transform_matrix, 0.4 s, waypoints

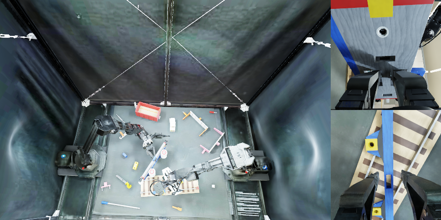R -127 -26 41, -12 22 -97, 87 50 0, 34. L 5 56 109, -85 -52 1, 0 2 100, 15. Camera -229 15 1235, 45 -1 -89, 2 -100 2
right matrix: -0.482 0.867 -0.123 -0.127 0.839 0.498 0.222 -0.026 0.253 0.004 -0.967 0.041; gripper: 0.034
left matrix: 0.524 -0.001 -0.852 0.005 -0.852 0.021 -0.524 0.056 0.019 1.000 0.010 0.109; gripper: 0.015

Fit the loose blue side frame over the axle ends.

right matrix: -0.475 0.870 -0.129 -0.133 0.839 0.493 0.230 -0.018 0.264 0.001 -0.965 0.018; gripper: 0.035
left gripper: 0.000
